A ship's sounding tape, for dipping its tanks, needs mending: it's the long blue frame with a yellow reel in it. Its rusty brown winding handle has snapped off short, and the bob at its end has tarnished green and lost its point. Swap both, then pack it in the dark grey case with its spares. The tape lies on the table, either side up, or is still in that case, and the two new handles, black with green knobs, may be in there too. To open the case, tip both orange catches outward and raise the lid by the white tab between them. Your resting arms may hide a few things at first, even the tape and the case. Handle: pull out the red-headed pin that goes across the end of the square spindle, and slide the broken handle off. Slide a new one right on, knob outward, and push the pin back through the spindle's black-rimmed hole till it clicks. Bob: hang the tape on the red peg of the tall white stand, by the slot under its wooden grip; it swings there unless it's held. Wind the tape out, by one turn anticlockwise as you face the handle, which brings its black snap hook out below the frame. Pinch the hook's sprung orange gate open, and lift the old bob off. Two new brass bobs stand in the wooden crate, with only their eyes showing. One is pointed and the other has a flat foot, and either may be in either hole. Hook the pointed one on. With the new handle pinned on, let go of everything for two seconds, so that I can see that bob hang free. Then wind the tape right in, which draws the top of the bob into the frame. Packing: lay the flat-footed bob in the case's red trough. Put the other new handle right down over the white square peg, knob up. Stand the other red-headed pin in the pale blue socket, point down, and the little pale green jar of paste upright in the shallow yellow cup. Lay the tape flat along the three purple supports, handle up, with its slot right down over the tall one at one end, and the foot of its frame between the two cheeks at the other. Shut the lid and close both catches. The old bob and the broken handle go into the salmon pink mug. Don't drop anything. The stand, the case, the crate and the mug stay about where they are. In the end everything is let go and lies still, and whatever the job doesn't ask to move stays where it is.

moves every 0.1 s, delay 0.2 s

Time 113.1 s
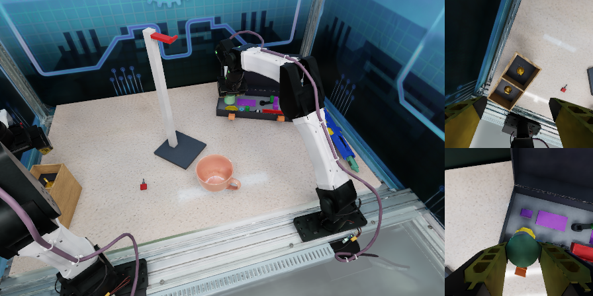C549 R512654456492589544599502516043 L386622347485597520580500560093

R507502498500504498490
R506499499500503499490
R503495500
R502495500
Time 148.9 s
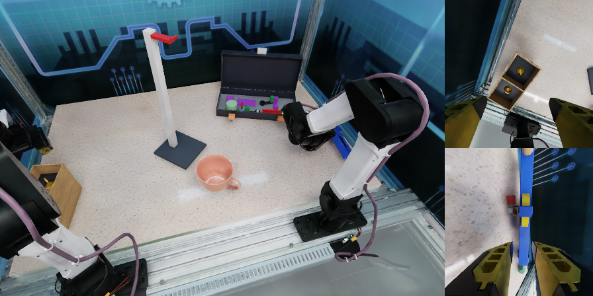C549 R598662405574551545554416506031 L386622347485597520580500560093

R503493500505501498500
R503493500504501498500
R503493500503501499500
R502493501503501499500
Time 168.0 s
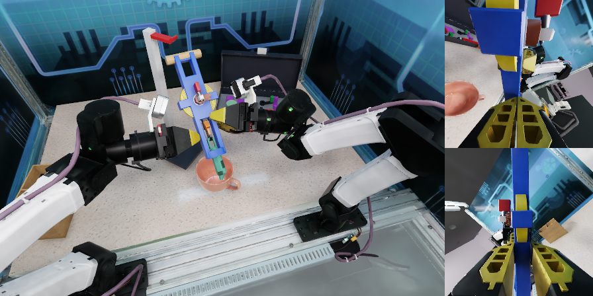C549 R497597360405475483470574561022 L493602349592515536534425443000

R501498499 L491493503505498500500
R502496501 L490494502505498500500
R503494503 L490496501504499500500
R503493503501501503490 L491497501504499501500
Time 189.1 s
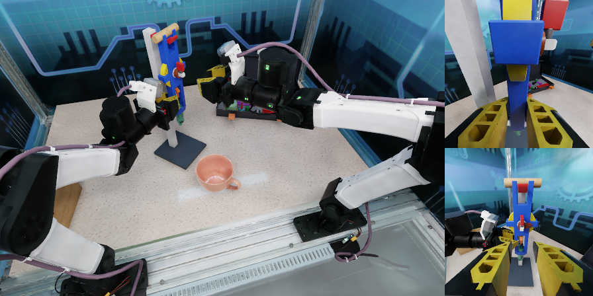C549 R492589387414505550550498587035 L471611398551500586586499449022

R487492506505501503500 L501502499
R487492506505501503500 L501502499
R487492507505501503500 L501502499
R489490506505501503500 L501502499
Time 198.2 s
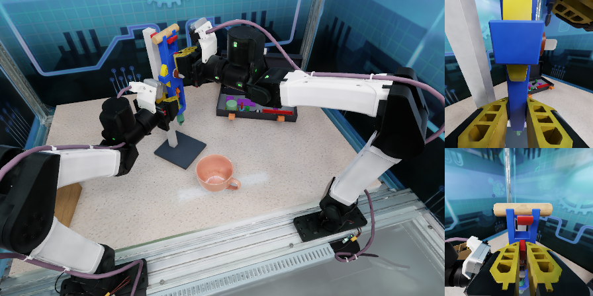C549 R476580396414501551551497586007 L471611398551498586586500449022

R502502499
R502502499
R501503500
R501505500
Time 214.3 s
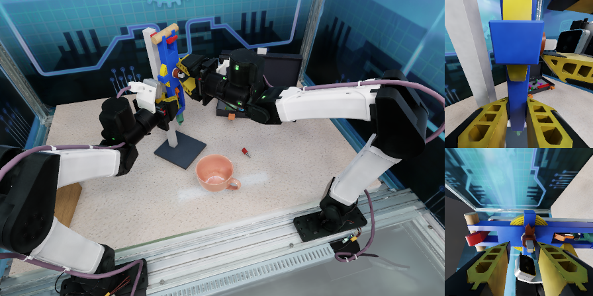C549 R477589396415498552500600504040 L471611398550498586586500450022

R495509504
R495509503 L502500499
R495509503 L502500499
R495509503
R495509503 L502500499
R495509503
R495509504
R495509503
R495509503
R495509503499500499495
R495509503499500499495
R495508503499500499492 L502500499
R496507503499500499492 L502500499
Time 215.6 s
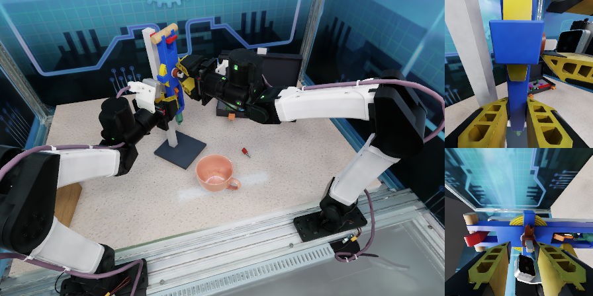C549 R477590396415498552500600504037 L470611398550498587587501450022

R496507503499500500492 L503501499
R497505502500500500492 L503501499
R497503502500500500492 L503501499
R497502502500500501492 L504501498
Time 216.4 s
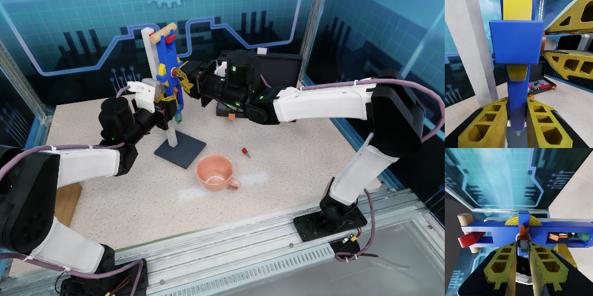C549 R476592396415500552502600503015 L470610398549498587587500451022

R498499501501500501495 L504501498
R498499501501500501495 L504501498
R498499501501500501495 L504501498
R498499501501500501506 L504501498
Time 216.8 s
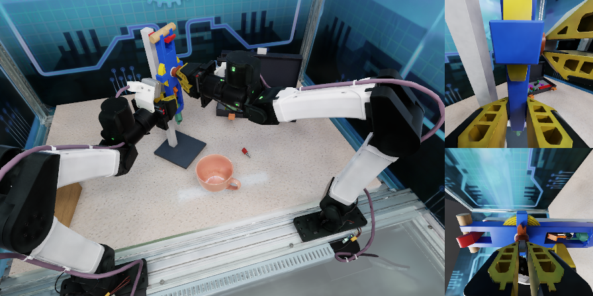C549 R476592396415501552502600503010 L470610398549498587587500451022

R498499501 L504501498
R498499501 L504501498
R498499501 L504501498
R498499501 L504501498
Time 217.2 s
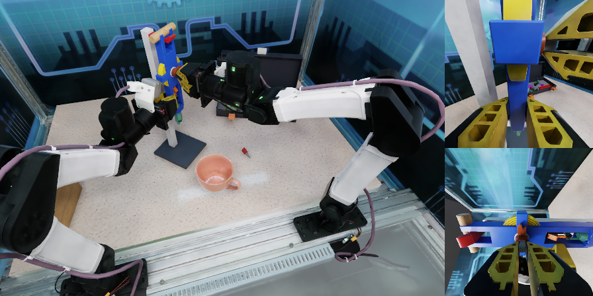C549 R476592396415501552502600503010 L470610398549498587587500451022

R498499501 L504501498
R498499501 L504501498
R498499501 L504501498
R498499501 L504501498
R498499501 L504501498
R498499501 L504501498
R498499501 L504501498
R498499501 L504501498
R498499501 L504501498
R498499501501500501532 L504501498
R498499501501500501532 L504501498
R498499501501500501519 L505501498
R500502500
R501504499
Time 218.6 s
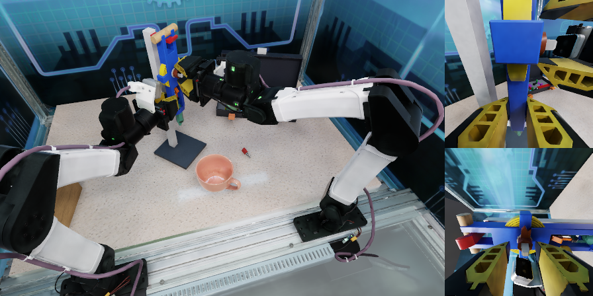C549 R476591397415498552501600504041 L471611398550498587587499450022

R501504499
R501505499
R501505500
R501505500
R501505500
R501505500
R501505500
R501504500
R501505500
R501505500
R501504500
R501504500
R501504500
R501504500
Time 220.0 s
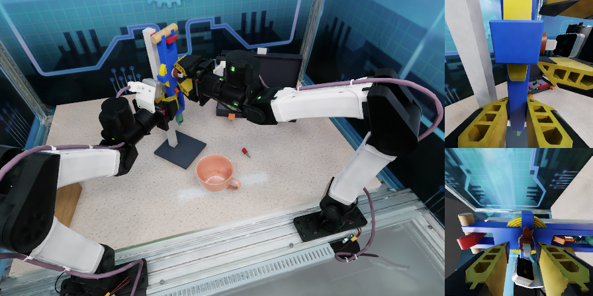C549 R475591397415498552500600504042 L471611398550498587587499450022

R501503500
R501502500
hold
hold
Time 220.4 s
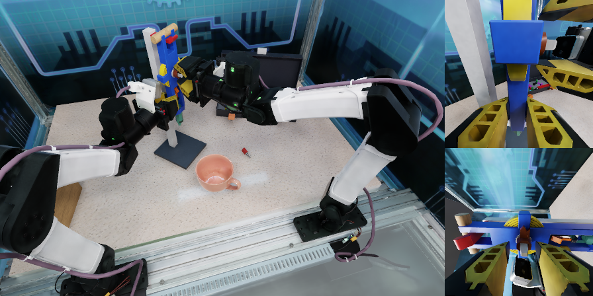C549 R475592397415499552501600504042 L471611398550498587587499450022

hold
R500499500500500500495
R500498499500499501495
R500498499500499501492
R500498500500500501492
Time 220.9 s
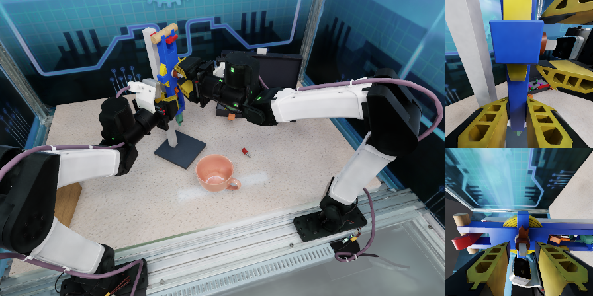C549 R475592397415500552501600503037 L471611398550498587587499450022

R500498499500500501492
R500498499500500501492
R501498500500500501492
R501498500500500501492
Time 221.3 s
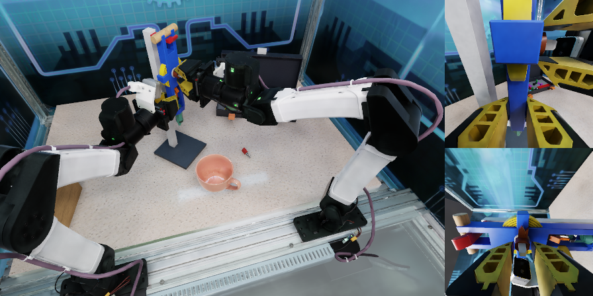C549 R475592397415500552502600503027 L471611398550498587587499450022

R501498500500500501492
R500498500500500501495
R500498500500500501495
R500498500500500501506
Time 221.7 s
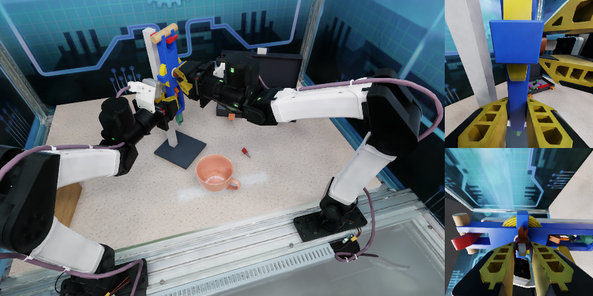C549 R476592397415500552502600503022 L471611398550498587587499450022

R500498500
R500498500
R500498500
R500498500
hold
R500498500
R500498500
R500498500
R500498500
R500498500
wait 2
R502498499
R503498499
R504498498
R505499497
R505498496
R505499497
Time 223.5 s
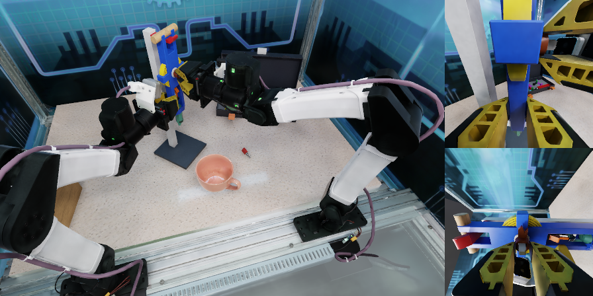C549 R476592396415499552501600503022 L471611398550498587587499450022

R505499497
R505499497
R503499497
R502498498
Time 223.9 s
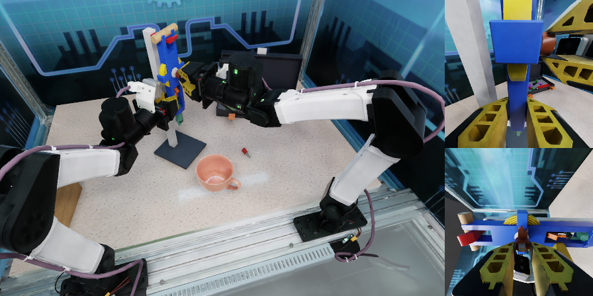C549 R477592396415499553501600503022 L471611398550498586587499450022

R501499499
R501498499
R501499499
R501499499
R501498499
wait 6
R502499498
R505499496
R507499495
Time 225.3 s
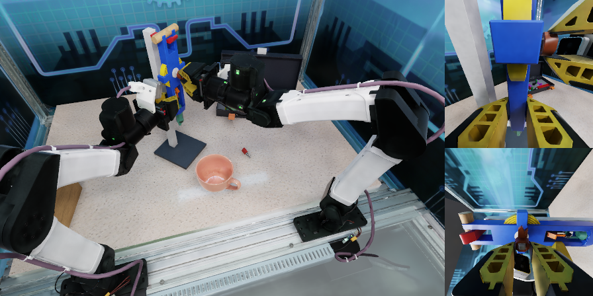C549 R478592395415499553501600503022 L471611398551498586586500449022

R508499495
R507499495
R507499495
R507499495 L498500501
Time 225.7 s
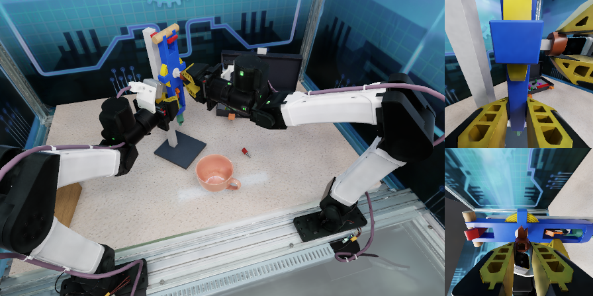C549 R481592394415499553501600503022 L471611398551498586586500449022

R506501496 L498500501
R503507498
R499512500498499497500
R497513501498499497500 L498500501
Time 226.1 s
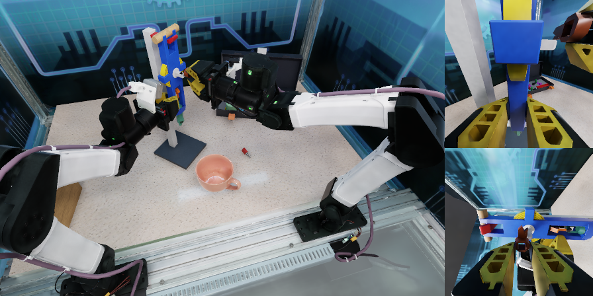C549 R484589392415496553498600505022 L471611398551498586586500449022

R496513500498499497500
R496513500498499497500
R496513500498499497500
R497512501498500497500
R497511501498500497500
R497510501499500497500
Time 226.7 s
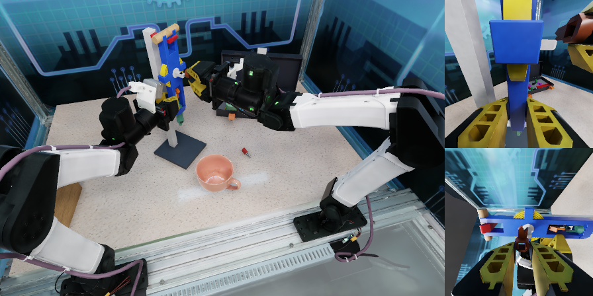C549 R484589392415496552498600505022 L471611398551498586586500449022

R497510502
R497509502
R498508502
R499505501
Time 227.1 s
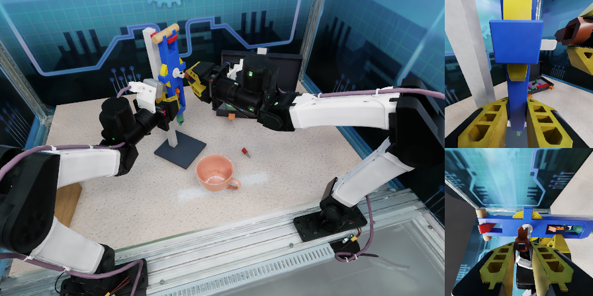C549 R484590392415497552499600504022 L471611398551498586586500449022

R500503500
hold
hold
hold
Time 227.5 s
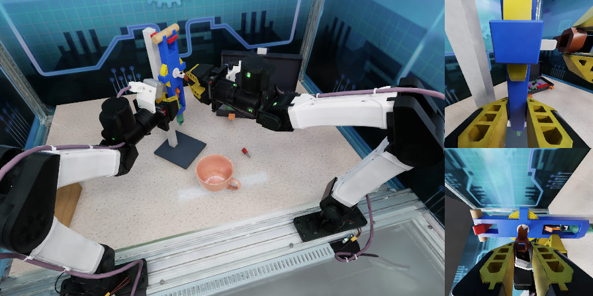C549 R483592392415499552501600503022 L471611398551498586586500449022

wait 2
R507500496
R514501491500499499500
R517507488500497493500
R518504485501495490500
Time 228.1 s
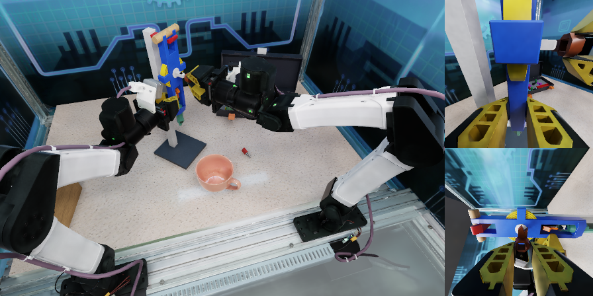C549 R484594392415501552502600502022 L471611398551498586586500449022

R514507483502493485500
R513517484501492480500
R511524485500491477500
R511523486501491476500
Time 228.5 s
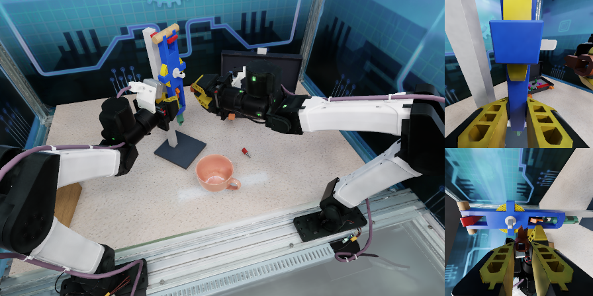C549 R487599387413512548514599501022 L471611398551498586586500449022

R510515485502490477500
R510509484503490478500
R510509484502490479500
R510513484502490478500
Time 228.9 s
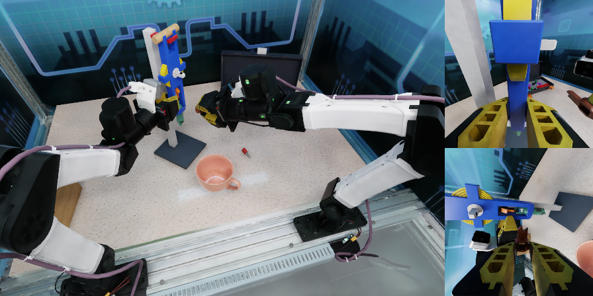C549 R490612382416537539540591501022 L471611398551498586586500449022

R510517485501490477500
R509520485501489476500
R509523483500489475500
R509524482500489474500
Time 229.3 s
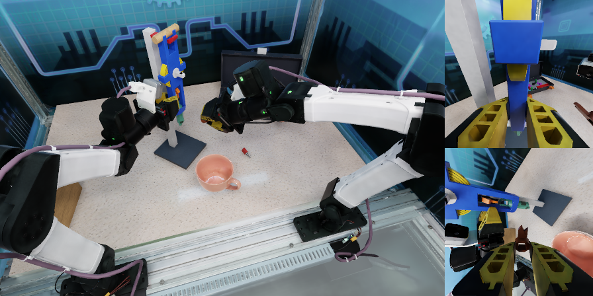C549 R493619379425558531562578505022 L471611398551498586586500449022

R510523483500489474500
R511523485501490475500
R513523487501491474500
R514523487502491474500
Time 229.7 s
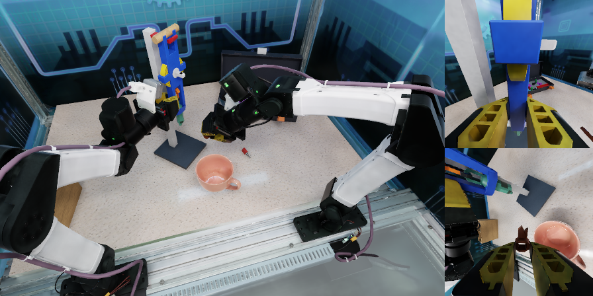C549 R495628373436574521577563511022 L471611398551498586586500449022

R514522488502491474500
R515522488502492474500
R515519490502493476500
R515516492502493478500
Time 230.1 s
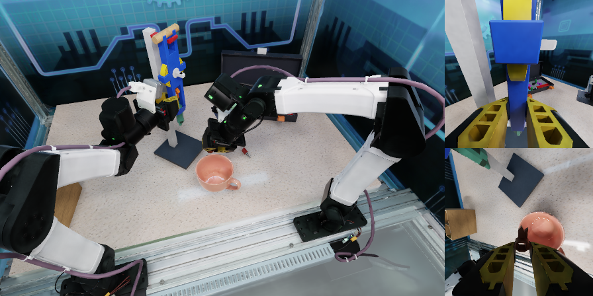C549 R497637368455588514589543519022 L471611398551498586586500449022

R514512495503494481500
R513509496503495483500
R508513499503496487500
R505518502503498490500
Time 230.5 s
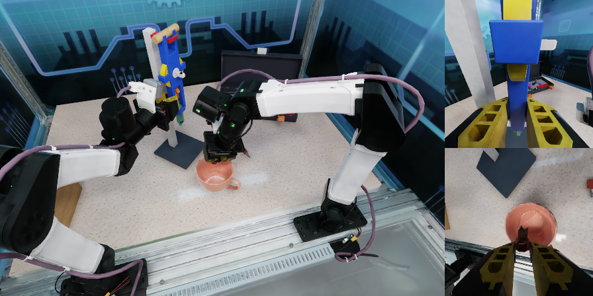C549 R499645365472595510593525525022 L471611398551498586586500449022

R502525506503499493500
R500531507503500495500
R498534508503500497500
R495532509504500498500
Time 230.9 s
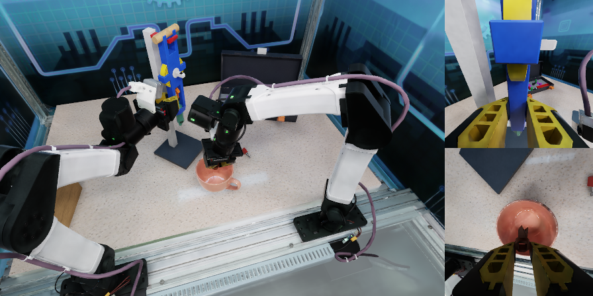C549 R500651364480598509595517528022 L471611398551498586586500449022

R493522510504500500500
R493517510504500501500
R495514509504501501500
R497514508504501500500
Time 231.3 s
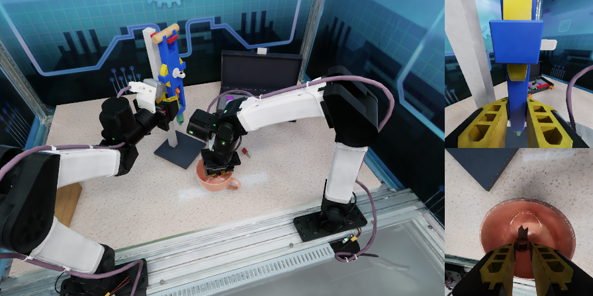C549 R499661365482598508595515528022 L471611398551498586586500449022

R499511506503501499500
R499510507503501498500
R499509507503501498500
R500511506503501498500
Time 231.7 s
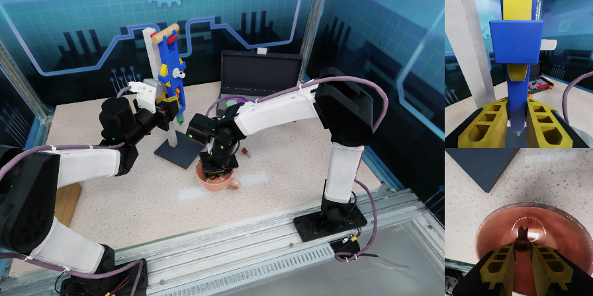C549 R497665365480598509594517529022 L471611398551498586586500449022

R500511506503500498500
R501511506503500498500
R502508506503501498500
R503505505503501498500
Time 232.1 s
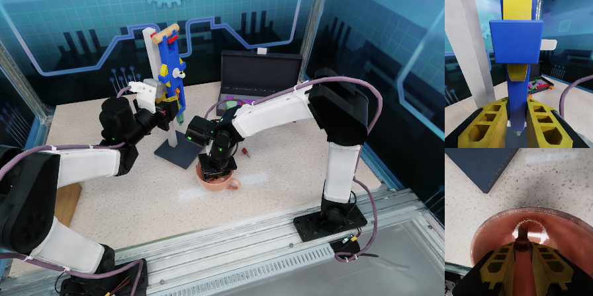C549 R496667366480598509594517529022 L471611398551498586586500449022

R503503505503501498500
R503503505503501498500
R504503505503501498500
R504503505503501498500
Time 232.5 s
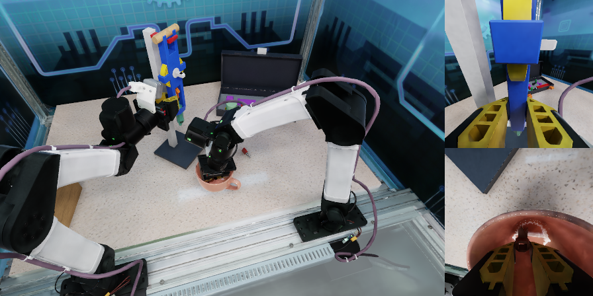C549 R496668366480598509594517529022 L471611398551498586586500449022

R504503504502501498500
R502502503
R502501502
hold
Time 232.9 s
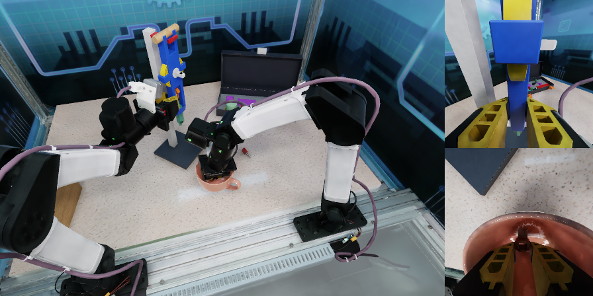C549 R497669367481598511594515529022 L471611398551498586586500449022

hold
hold
R500500500500500500514
R500500500500500500509
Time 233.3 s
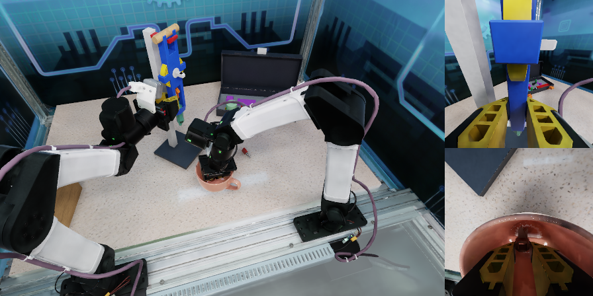C549 R497669367481598511595515529022 L471611398551498586586500449022

hold
hold
hold
hold
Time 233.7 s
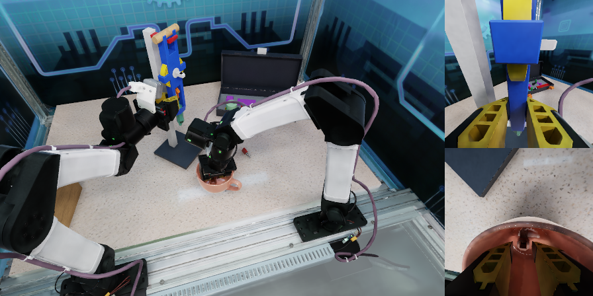C549 R497669367481597512595515529031 L471611398551498586586500449022

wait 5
R502492498
R504485496
R504476495
R505467495
R505454494
R504444494
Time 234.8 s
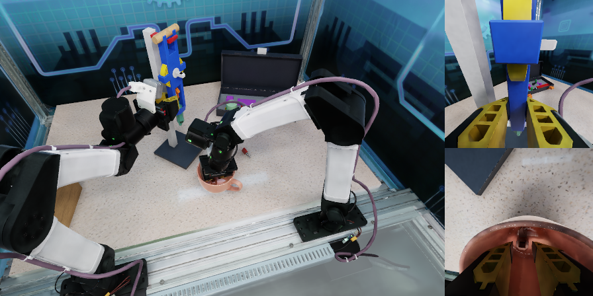C549 R498669367483598511595513529031 L471611398551498586586500449022

R507443500501501502500
R512446505502503501500
R517461518502506499500
R522474530503510499500
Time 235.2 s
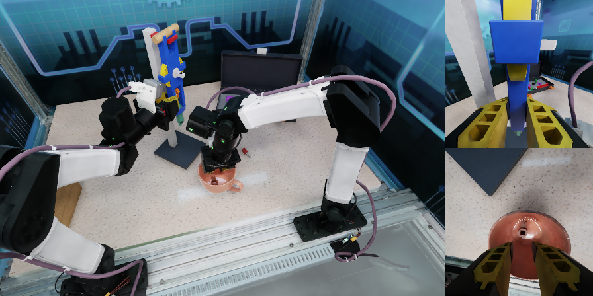C549 R499657366482598512595514529031 L471611398551498586586500449022

R523481539504511498500
R521484541506511499500
R518483542507510499500
R516485543507509499500
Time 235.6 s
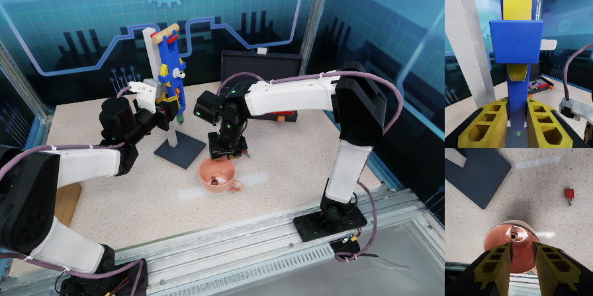C549 R506653375486598514598511518031 L471611398551498586586500449022

R510486532506506499500
R510490532505506498500
R512493534505507498500
R516493542505510497500
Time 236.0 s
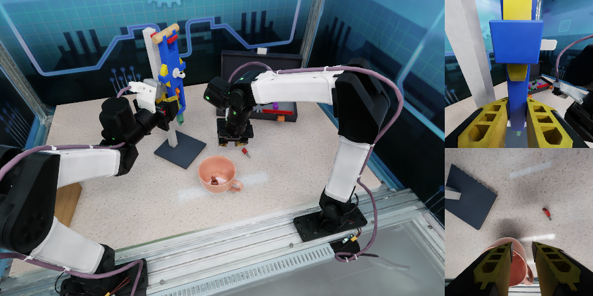C549 R511651387489597520599510508031 L471611398551498586586500449022

R512491534505507498500
R510490534505507498500
R511491535505507498500
R515491543506509498500
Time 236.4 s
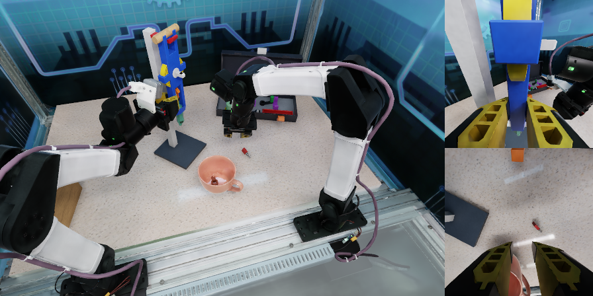C549 R516651397494597523600507499031 L471611398551498586586500449022

R513492533505507498500
R512492533505507498500
R511491537506508498500
R514491545506510497500
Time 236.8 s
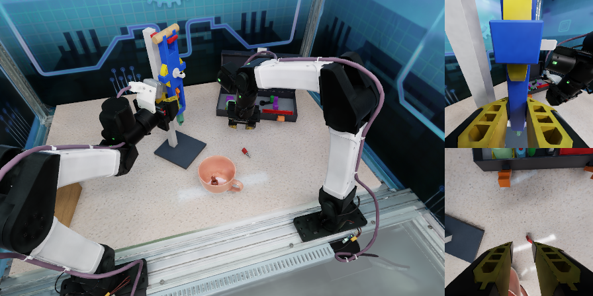C549 R521651408498597526599505489031 L471611398551498586586500449022

R513492535505508497500
R513492533505508497500
R514492534505508497500
R517491543506511497500
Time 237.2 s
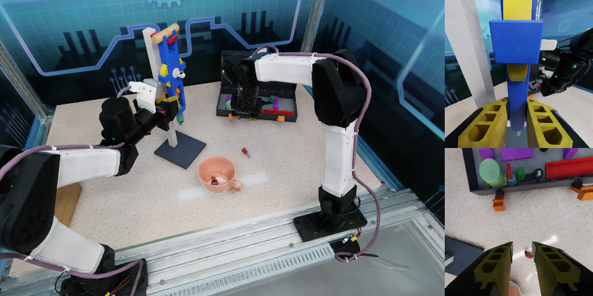C549 R525652419502596529598504480031 L471611398551498586586500449022

R515492533505509497500
R516492532504509497500
R516492533504510497500
R518492542505512497500
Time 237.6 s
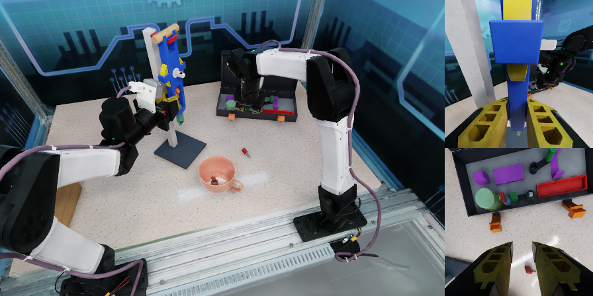C549 R529652430506594532596503472031 L471611398551498586586500449022

R516493532504510497500
R517494530504510497500
R517493531504511496500
R517493536505512497500
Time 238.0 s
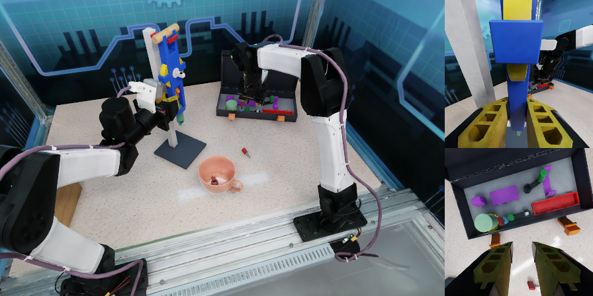C549 R534651441511593534593502464031 L471611398551498586586500449022

R519494536505513497500
R520495532503513496500
R518497528503511497500
R517500525503510497500
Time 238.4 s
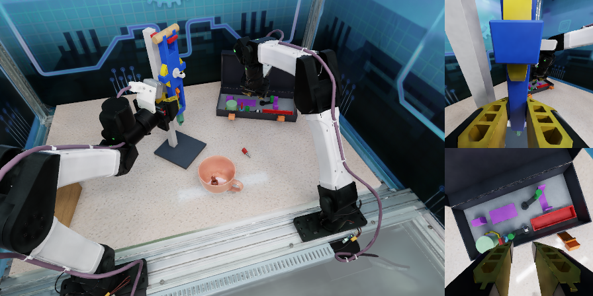C549 R538651452516592537590502456031 L471611398551498586586500449022

R516508516501508497500
R512513514501505498500
R510516511501504498500
R507514511502503499500
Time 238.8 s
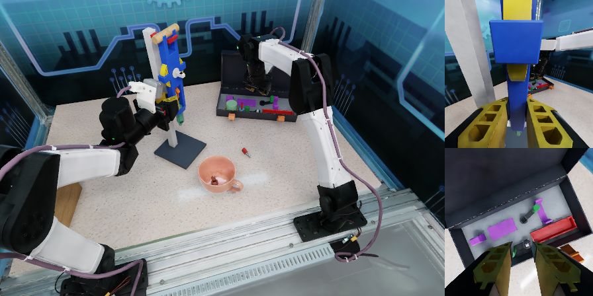C549 R542654459520591537587501450031 L471611398551498586586500449022

R506513512503502499500
R504510511503502499500
R503510510503502499500
R503511510503501499500
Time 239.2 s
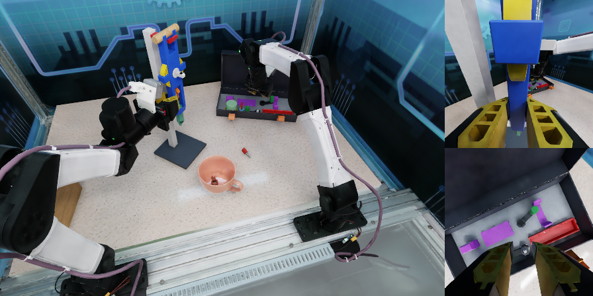C549 R544658461521591535586500448031 L471611398551498586586500449022

R503510510503501499500
R504511510
R505511511
R504512510
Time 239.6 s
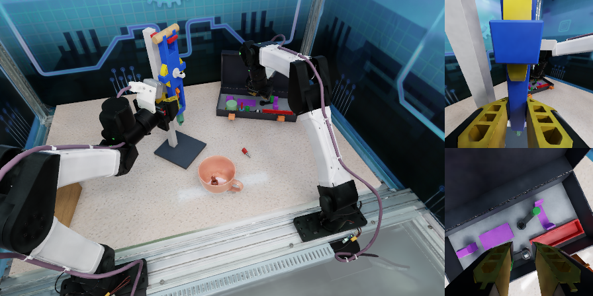C549 R545660462521591535585500448031 L471611398551498586586500449022

R503509508
R502506507
R502504506
R502504506
